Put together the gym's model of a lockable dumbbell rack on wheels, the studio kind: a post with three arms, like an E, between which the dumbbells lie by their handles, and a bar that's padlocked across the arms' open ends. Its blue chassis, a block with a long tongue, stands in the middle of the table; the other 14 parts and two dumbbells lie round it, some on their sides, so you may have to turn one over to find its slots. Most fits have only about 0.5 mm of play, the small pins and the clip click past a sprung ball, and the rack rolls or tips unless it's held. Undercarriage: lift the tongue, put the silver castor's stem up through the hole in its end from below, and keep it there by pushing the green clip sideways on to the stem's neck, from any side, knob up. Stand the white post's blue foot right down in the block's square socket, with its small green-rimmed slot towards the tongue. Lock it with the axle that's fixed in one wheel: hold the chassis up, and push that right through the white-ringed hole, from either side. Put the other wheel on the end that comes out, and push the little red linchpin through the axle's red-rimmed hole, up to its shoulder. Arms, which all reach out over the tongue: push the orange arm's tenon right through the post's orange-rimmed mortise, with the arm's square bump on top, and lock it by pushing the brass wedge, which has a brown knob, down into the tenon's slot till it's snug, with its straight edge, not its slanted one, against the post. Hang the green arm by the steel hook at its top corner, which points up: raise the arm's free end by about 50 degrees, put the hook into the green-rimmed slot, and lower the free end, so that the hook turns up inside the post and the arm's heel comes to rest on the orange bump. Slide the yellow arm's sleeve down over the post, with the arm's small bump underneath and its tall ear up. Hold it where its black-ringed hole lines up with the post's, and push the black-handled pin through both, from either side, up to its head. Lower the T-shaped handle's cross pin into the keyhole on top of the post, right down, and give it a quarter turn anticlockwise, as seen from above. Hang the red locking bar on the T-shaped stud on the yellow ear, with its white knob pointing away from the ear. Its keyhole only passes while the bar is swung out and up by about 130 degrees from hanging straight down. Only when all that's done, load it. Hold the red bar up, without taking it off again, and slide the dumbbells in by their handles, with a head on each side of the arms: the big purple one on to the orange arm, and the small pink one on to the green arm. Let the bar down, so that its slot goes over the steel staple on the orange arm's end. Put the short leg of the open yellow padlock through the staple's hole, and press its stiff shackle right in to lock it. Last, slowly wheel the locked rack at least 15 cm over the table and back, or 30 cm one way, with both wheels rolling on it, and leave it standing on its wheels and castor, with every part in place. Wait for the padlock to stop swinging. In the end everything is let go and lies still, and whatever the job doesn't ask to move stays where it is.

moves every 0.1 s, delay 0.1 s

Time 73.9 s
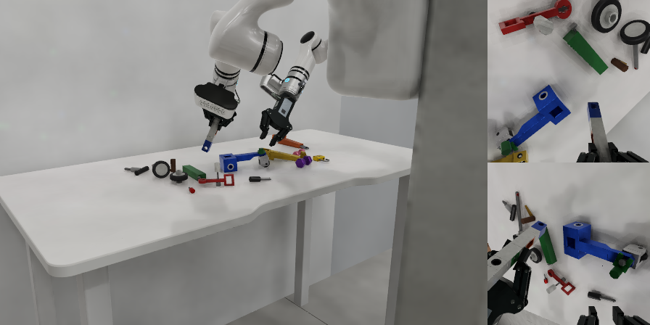C515 R517560523460570441578560518025e593477549 L483552534482571568408463515018e505503427

L508499496503488486490e503501497
L508498497503488486490e501500495
L507498496503489487490
L506498496503489487490
L505500498502493492490e497499496
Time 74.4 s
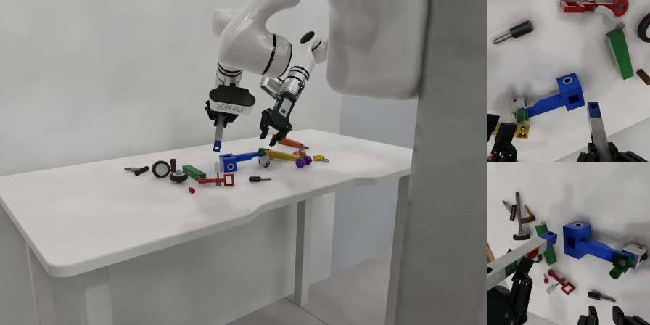C515 R517560523460570441578560518025e593477549 L487551533485571569401489490018e509504425

L505500499502493492490e492498496
L503498497502491490490
L503498498501494492490
L503499498501495494490
L503499499501495494490e491497496
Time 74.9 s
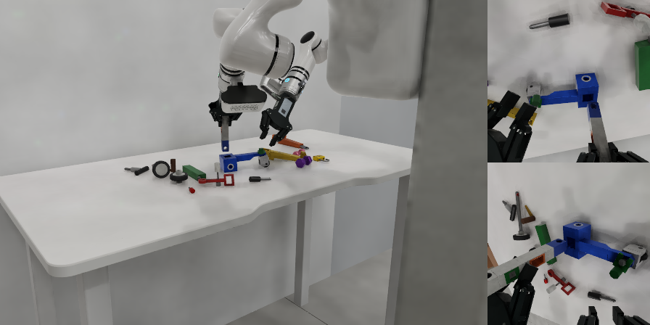C515 R517560523460570441578560518025e593477549 L489550532487571569402503479018e509504424

L503500499501497496490e488496496
hold
hold
hold
hold
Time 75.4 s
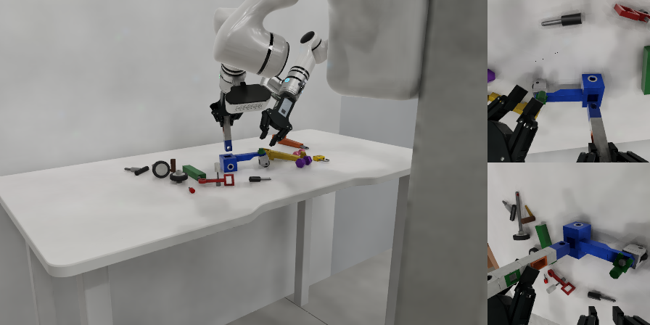C515 R517560523460570441578560518025e593477549 L490550532488571569403507475018e507503423

L499502500
L499505500500499501490
L499508500
L501507500e487496497
L501506500e482494496
L497503500
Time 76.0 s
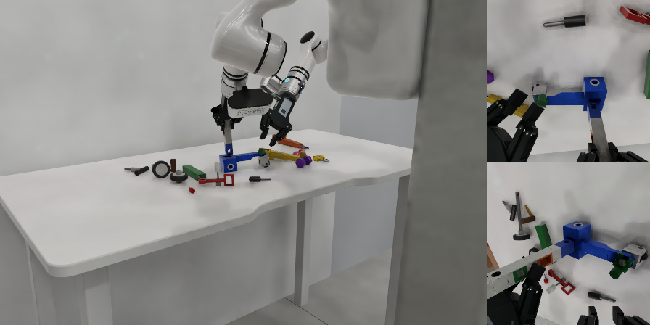C515 R517560523460570441578560518025e593477549 L491553532487571569404508474018e506503422

L497501500
hold
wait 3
L501502500
L501503500
L500504500
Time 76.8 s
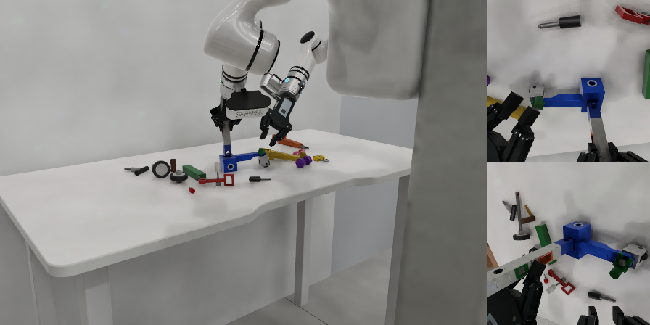C515 R517560523460570441578560518025e593477549 L490554532486571569403506475018e503502422

L500504500e490496499
L501505499e487495499
L499504499
L498502500
L498501500
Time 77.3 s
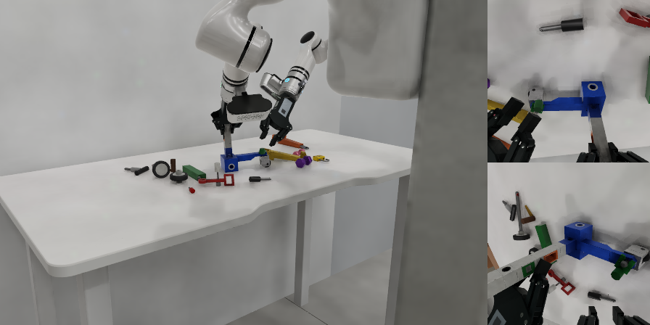C515 R517560523460570441578560518025e593477549 L491555532487571569403507475018e501501421

hold
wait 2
L500504500
L501507501
L502509500
L503509500
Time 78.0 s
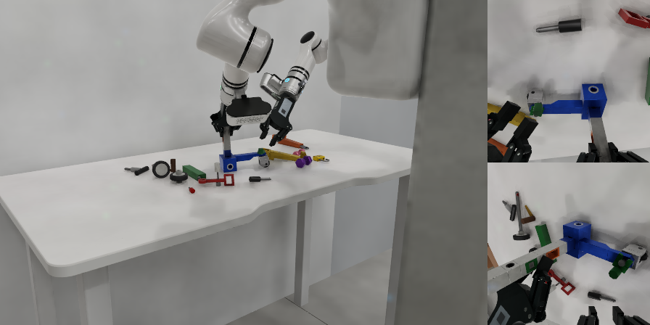C515 R517560523460570441578560518025e593477549 L490557532486571569403506475018e501501421

L502508500e494497500
L502507500e492496500
L501506501
L500507500
L501504500
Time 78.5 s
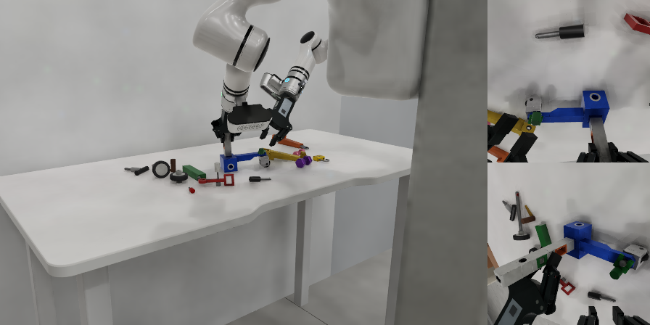C515 R517560523460570441578560518025e593477549 L490562532486571569403506475018e499500421

L502502500
L502501500e496498501
L502501500e496498501
hold
hold
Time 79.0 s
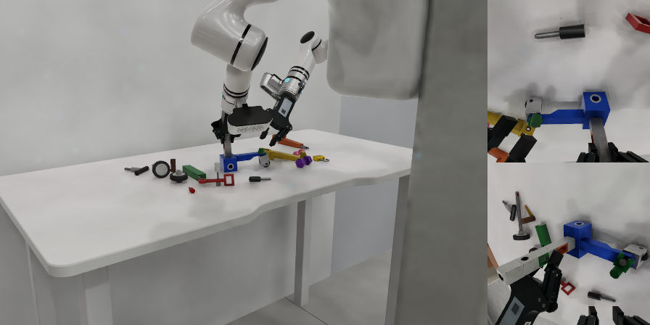C515 R517560523460570441578560518025e593477549 L491562532486571569403506475018e499500422

hold
hold
hold
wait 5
R499499502502498502507
R498499503505496504507 L500500500
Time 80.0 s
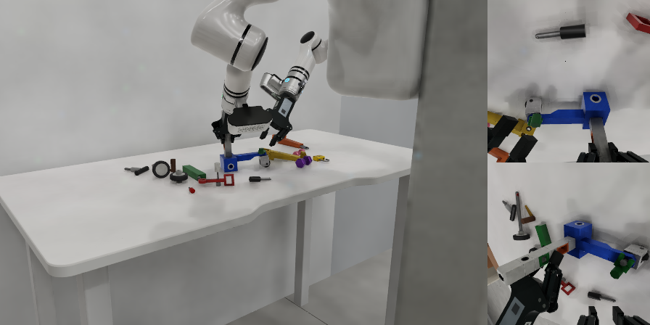C515 R517560523460570441577561519026e593477549 L491562532486571570403506475018e499500422

R496497505509493506505 L500500500500500500514
R496497506512491508500 L499500500500499500514
R495496507513490509500 L499499501500499500512
R496497508513490508500 L498497502e492496502
R495497508513490507500 L499495500e490495500
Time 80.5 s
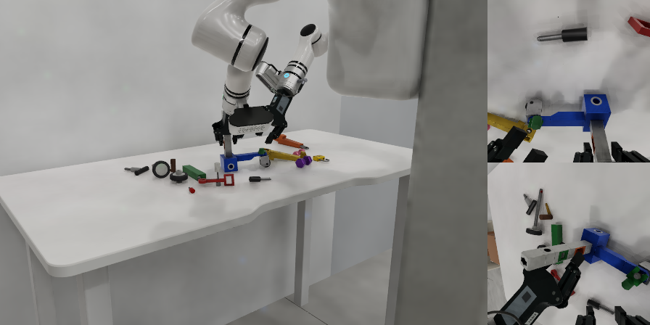C515 R514558526458575449563565543031e596475552 L491562532486571569404508473030e499500421

R495497507513490507500 L498493498
R494496506513489508500 L501491492
R495496507513488507500 L502488487
R495499507513489506500 L499488485500501503527
R495502506513489506500 L497488485501502506527
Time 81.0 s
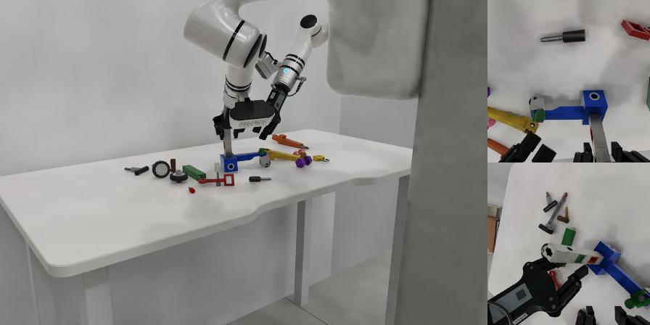C515 R512557529457580458546560566031e597472554 L492557529486570570403505475035e497498418

R497505504513488506500 L494493487501504511517
R496507505513488506500 L492497491502506515500
R496507505513488505500 L490498493502506517500
R496507503513488505500 L491497493502506517500
R496507502513487505500 L492497494502505517500e519505485
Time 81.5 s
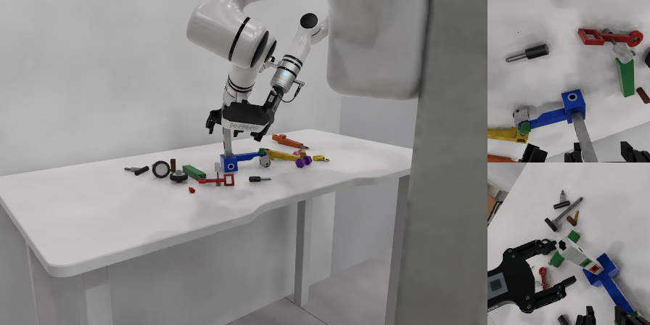C515 R509560532457584468524545586031e597471554 L488554524477564573403482485057e499499411

R497508503513487504500 L492497494502505517500e521505486
R496508503513487504500 L493498494501505516500
R495507502514487504500 L493498494501505516500
R496507502514487503500 L493497494501504517500
R496507502513486503500e494503496 L493498494500504517500
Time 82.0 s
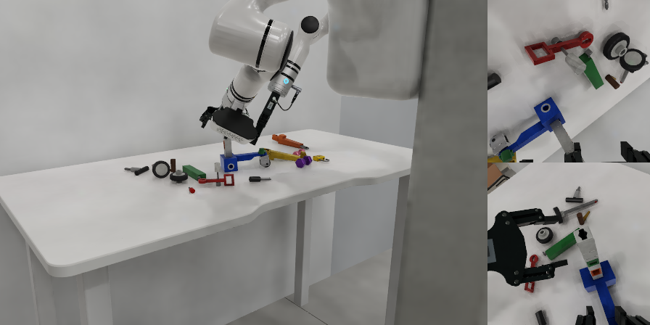C515 R507564534456588479500523597031e594471554 L483552521465553577413451494057e508500405

R496507503513486502500e494504496 L494498495499504517500
R496508503512488501500 L494498494499504518500
R497506501510489501500 L495497495499504518500
R498504501508492501500 L493497494499503517500
R499502501504496500500 L493497495499502517500
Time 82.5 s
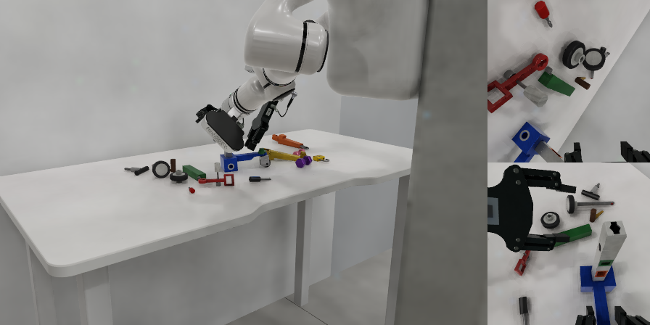C515 R506567536457590489479502598031e591471552 L479551518455541579434425501057e519502401

L494498495498502517500
L495497495498502518500
L494496495497502519500
L494496496496502519500e479500502
L493495497497501517500e477500505
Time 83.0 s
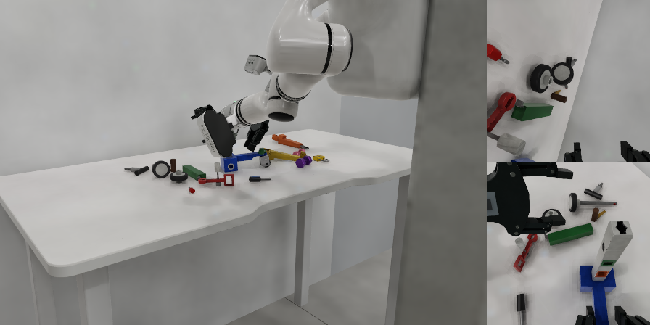C515 R505568536457590490476500597031e590471552 L475550514445529579461408507057e526502402

L495495499499501511500
L497495500500501509500
L497497499499501511500
L497496499498500512500
L497497501495501512500
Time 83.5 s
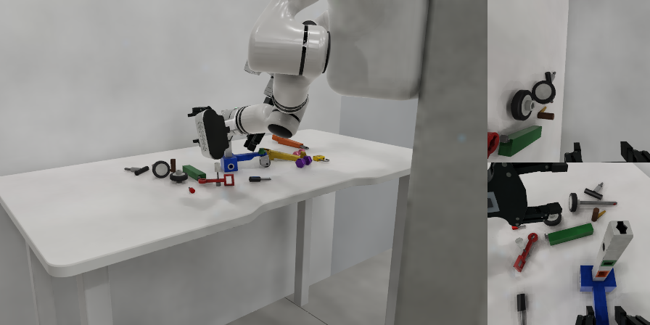C515 R505568536457590489476500597031e590471552 L471549512439519577486402513057e520503404

L497498501492501512500e492501505
L498498501496501507500e491500503
L501498502
L501499501
L501499502
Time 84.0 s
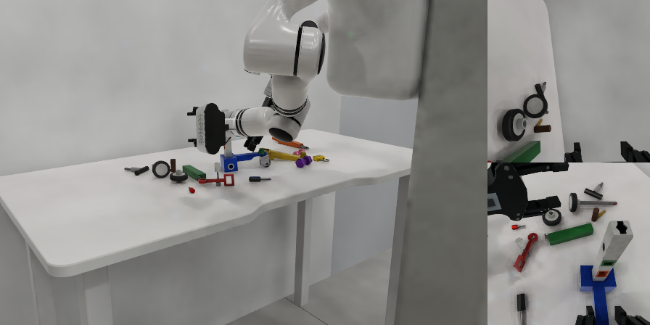C515 R505568536457590489476500597031e590471552 L470549511438518576497402520057e519503405

L501499502
L502498502
L501499501
hold
hold
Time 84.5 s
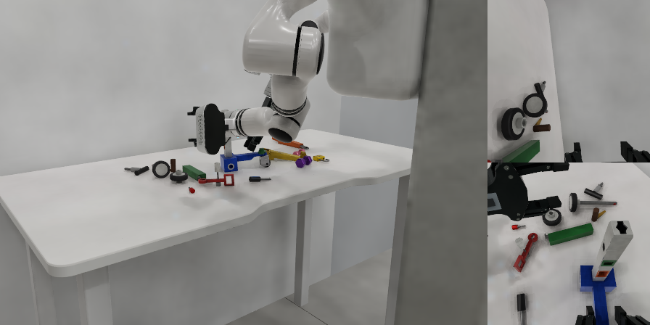C515 R505568536457590489476500597031e590471552 L470549512438517577497402520057e519503405

L499502500493500503500
L497505500486501507500
L496507499485501507500
L496508499484501507500
L496507499484501506500e497500502
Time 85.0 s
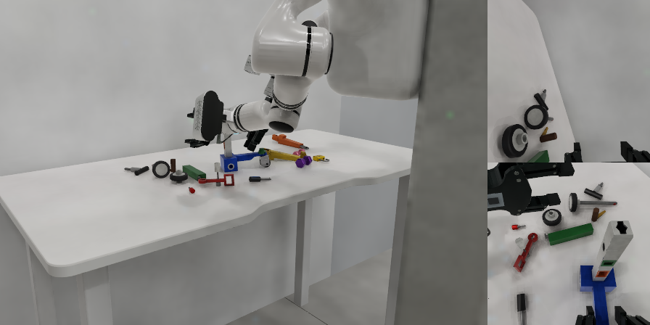C515 R505568536457590489476500597031e590471552 L468551512437526573511410542057e521503405

L497507499485501505500e490500502
L495506500485503506500
L495505500485503507500
L495505500485503506500
L496506501485504506500e482500507
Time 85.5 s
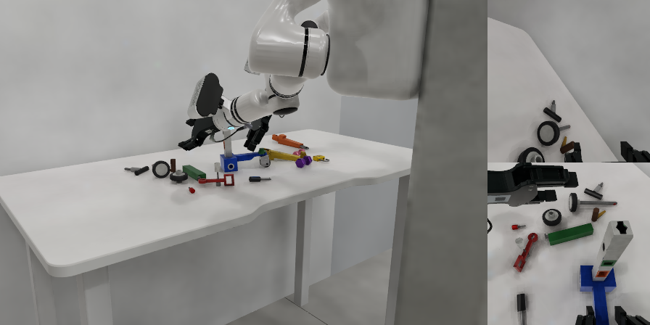C515 R505568536457590489476500597031e590471552 L466554511436539567526430566057e518503407

L496505501485504505500e475498509
L495505501484505506500
L495504501484505506500
L496505501484506506500
L496504501485506505500
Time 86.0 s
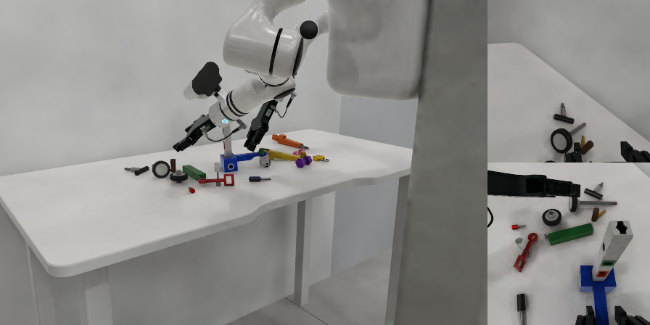C515 R505568536457590489476500597031e590471552 L464557511437550560538453580057e510503411

L495505500485506505500e475494515
L494505501484507505500e473493516
L494504502483508506500
L495503501485508505500
L496504501485508504500
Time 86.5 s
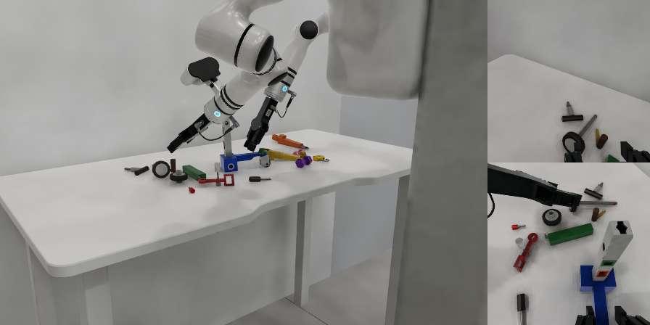C515 R505568536457590489476500597031e590471552 L461560511439561550554486583057e499500419

L494504500484508504500
L495504501484509503500
L494505501485509503500
L494505501485509503500
L495504501485509503500
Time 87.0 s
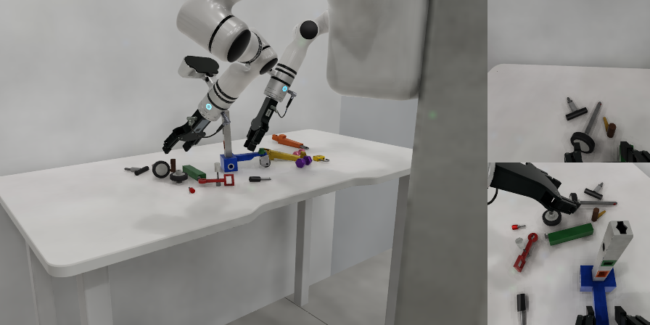C515 R505568536457590489476500597031e590471552 L459563510443571541568513572057e491495428

L495504501485510502500
L495504501485510502500
L494504500485510502500
L495504501485511501500
L494504501486511501500
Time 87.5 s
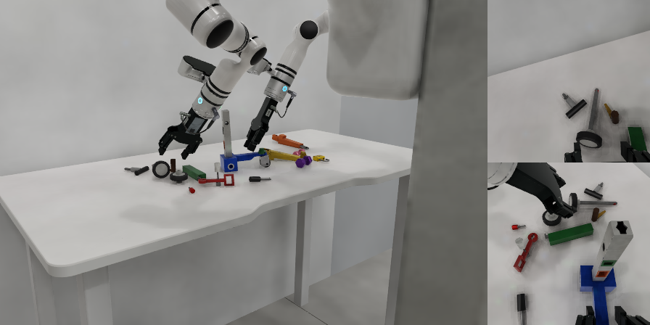C515 R505568536457590489476500597031e590471552 L457566510447579531578532553057e485490436

L494503501486511501500
L496504501486511500500
L497503502489509500500
L498502502493507500500
L499501501496504500500
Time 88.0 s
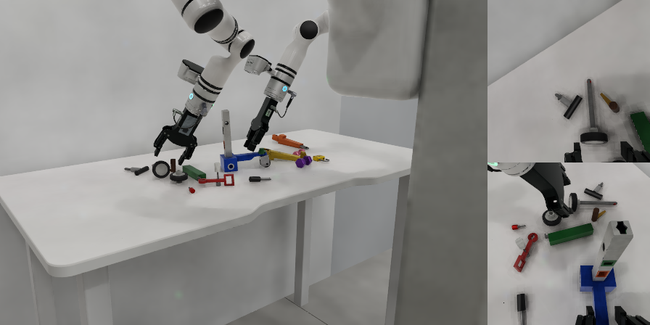C515 R505568536457590489476500597031e590471552 L455568510451585521586543527057e482484444

hold
hold
hold
hold
R497506499 L496507501500500501500
R495511499 L493512502499500503500
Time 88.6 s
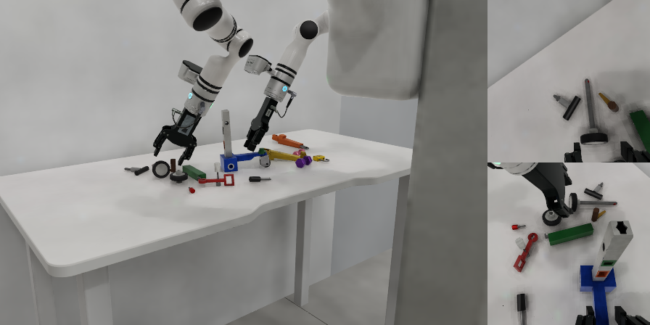C515 R505568536457590490476500597031e590471552 L454569510451585520586544526057e482483445

R494511498500501501500 L495513503
R496507499 L500507504
R498507499 L499505503
R498507500 L498506503
R498507499 L497506503
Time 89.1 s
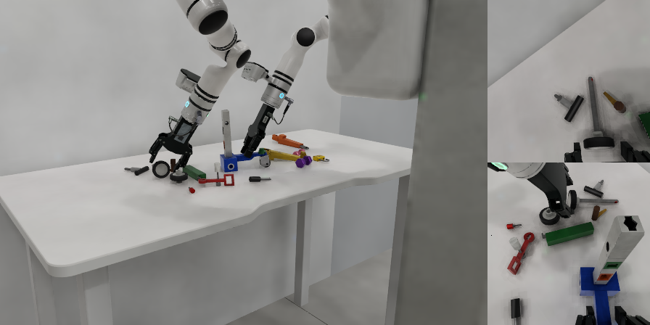C515 R503573535457590490477500597031e588474549 L451574511449584519585546526057e484484447

R497507499 L498506503
R497506499 L499505503
R497504499 L500505503
R497504499 L499505503
R497502499 L500503502
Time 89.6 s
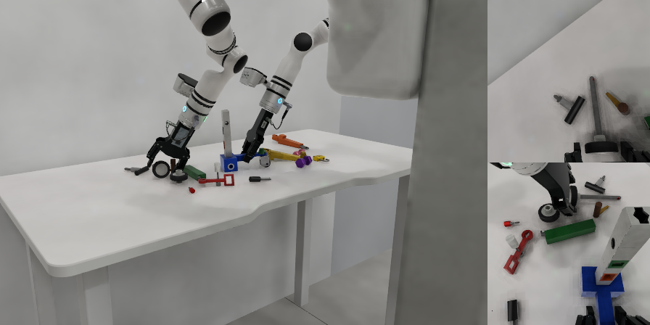C515 R502576535457590490477500597031e586476547 L449576512449584519585546526057e485485448

hold
R499499500500500500469 L502500501500500501460
R500500501500500500469 L501500501500500501460
R500500501500500500481 L501500501500500500460
R500500500500500500483 L501500501500500499460
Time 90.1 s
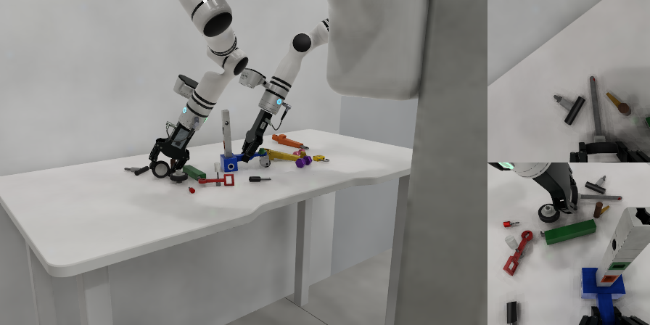C515 R502576535457590490477500597018e586476546 L449576512448583519584547526043e486485448

R500500500500500500483 L501500501500500500460
R500500500500500500483 L500500500500500500460
hold
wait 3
R500498500 L500497500
R500496500 L500494500
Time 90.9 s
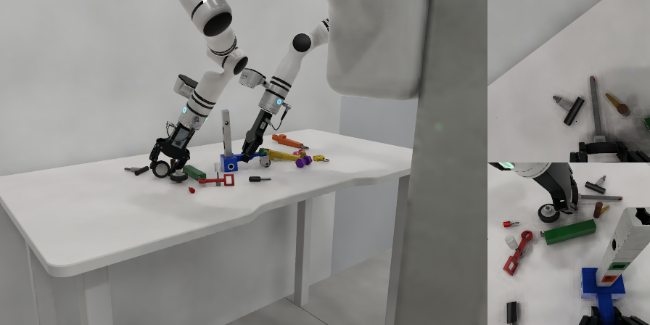C515 R502576535457590490477500597018e586476547 L450576512449584519585546525043e485485448

R500492500 L501485499
R499488501 L502477498500501499490
R505486499500504501490 L510477493501503493490
R511486498500508501490 L517481485501505489490
R519489495502511501490 L522485480501506486490
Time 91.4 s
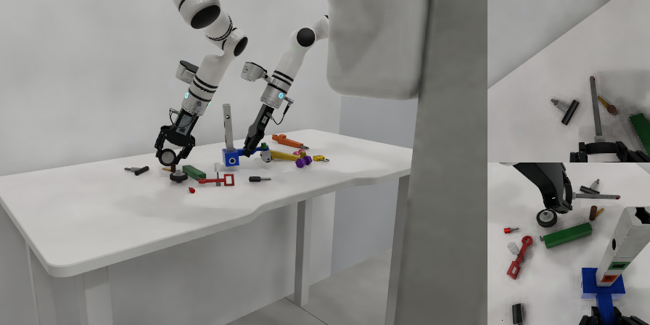C515 R504571535457590492483501599018e589474549 L455568511456587522589539522043e480481443

R524492495502514501490 L524487479501506485490
R517496495502506501490 L513492486501503491490
R517495497501508502490 L514492487501503490490e494497476
R521492496501514503490 L524489485502506486490e494495470
R517495495501509502490 L516493487502503490490
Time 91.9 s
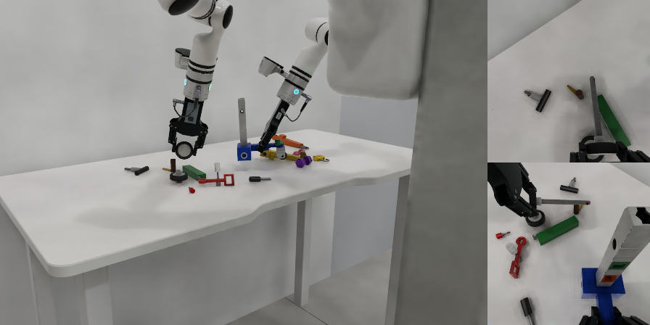C515 R514568533454589503506499600018e598476551 L467562504480594528598517512043e473477430

R517496494500509502490 L515493486501503491490
R520493494500513503490 L524489485502507487490
R516496493500509502490 L517492488502504490490
R510497494500505502490e515515489 L515492487502503490490
R510496496500506502490e515514488 L525489486503506487490
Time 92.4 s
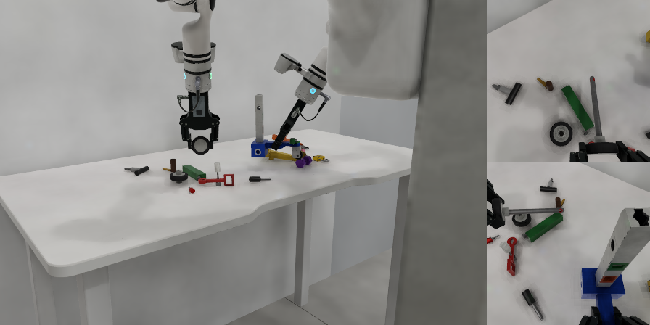C515 R523566531453587513524499597018e608484547 L479557498504594533600496501043e471473418

R508497496499505501490 L516492488502503490490
R502498497 L517498490501503490490
R498497499 L524499491503506486490
R497498499 L529510494503506483490
R498498499 L525517499502505485490
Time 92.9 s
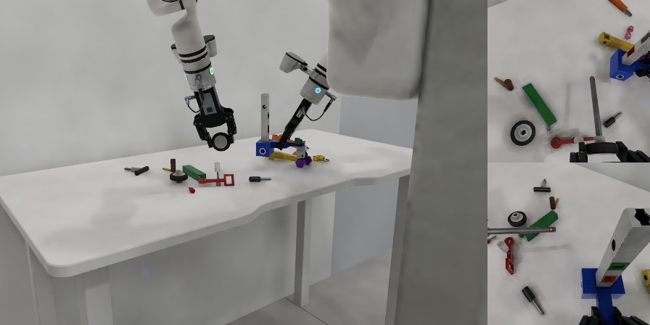C515 R526566530453587515529499596018e611487545 L490555493526590535596476490043e472473412

R498498499 L519513502502503490490
R498498499 L516511502502502491490e510516505
R498499500 L515512501502503491490
L516511501501502492490
L513508502501502494490
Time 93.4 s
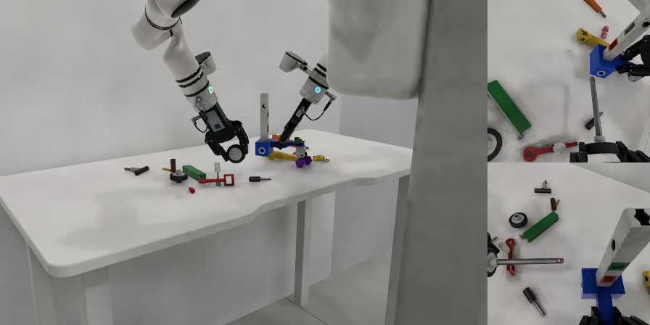C515 R525565530453587514529500596018e611487545 L499563493545582536589459481043e476480414

L510507502501502495490
L508505502500501495490
L507504502500501496490
L507504502501502497490
L507504501501502497490
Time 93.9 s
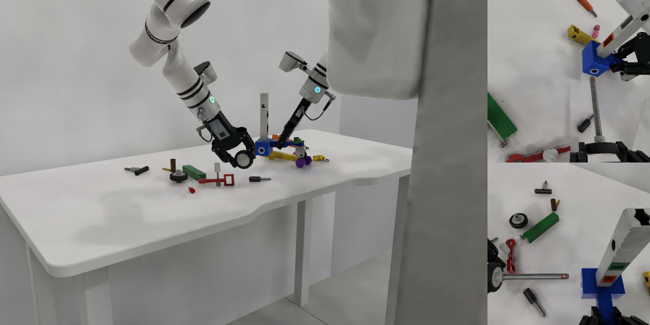C515 R525565530453587514529500596018e611487545 L503565494552578535586453479043e478483417

L507504501501501496490
L504502501
L502500501
hold
hold
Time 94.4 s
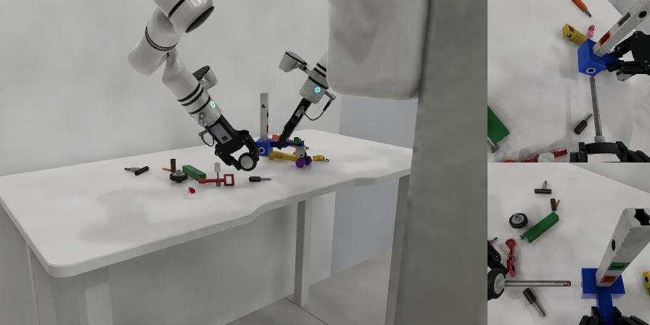C515 R525565530453587514529500596018e611487545 L505567494555576536584450477043e479484419

hold
L502501503501500503490
L502502506501500506490
L501503503501500505490
L500502503
L501502503
L501501503
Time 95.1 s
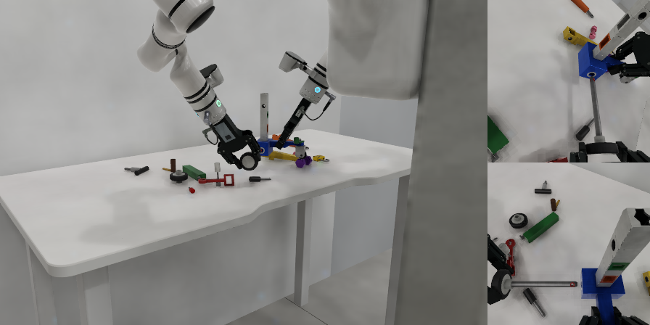C515 R525565530453587514529500596018e611487545 L505567497551578537586455476043e479485418

hold
hold
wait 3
L501500501
L501500502
L501500503
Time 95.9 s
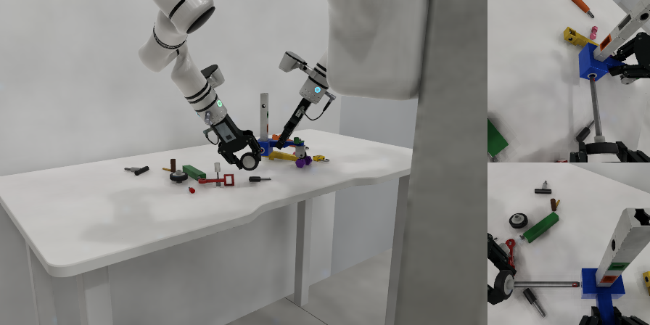C515 R525565530453587514529500596018e611487545 L506567497550578537586455476043e479485419

L501500504
L501500504
L502500504
L501500502
hold
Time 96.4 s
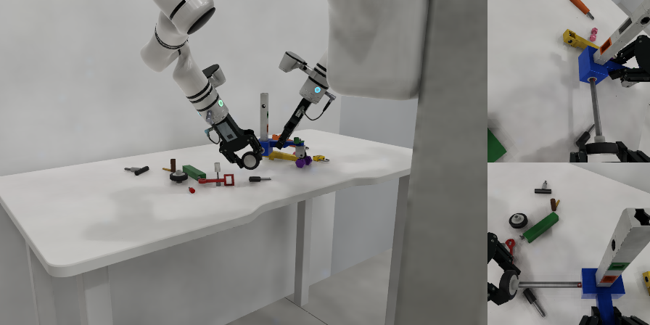C515 R525565530453587514529500596018e611487545 L506567499550578537586455476043e479485421

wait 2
L501500504
L503500508
L504500511
L503500511
L502500507
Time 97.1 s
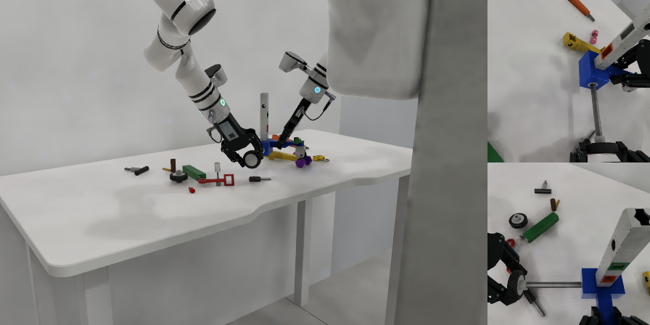C515 R525565530453587514529500596018e611487545 L507567503550578537586455476043e479485423

L502500506
L502500507
L502500508
L502500507
L503500507
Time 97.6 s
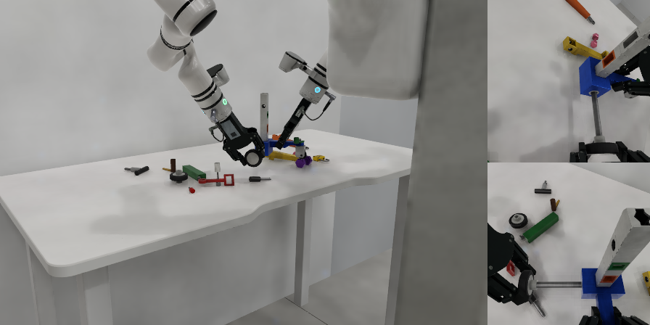C515 R525565530453587514529500596018e611487545 L508567506550578537586455476043e480486426

L503500508
L502500505
L501500502
hold
hold
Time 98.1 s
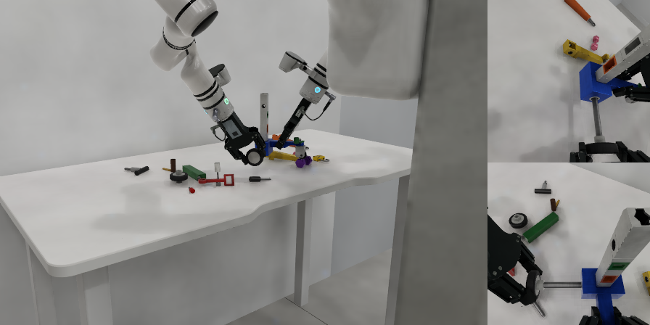C515 R525565530453587514529500596018e611487545 L509567508550578537586455476043e480486429

hold
L502500505
L503500510
L504500513
R499499498 L505499516
R498499495 L505498518
R497498493 L505497521
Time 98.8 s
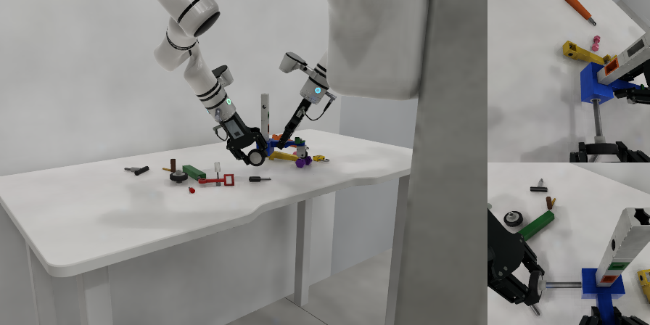C515 R526566532454587516529498596018e611487545 L510568512550579535586456476044e481486433

R497499493 L504496515
R499500497 L504497511
R501501501 L504499509
R502501502 L504499510
R501500502 L503499506
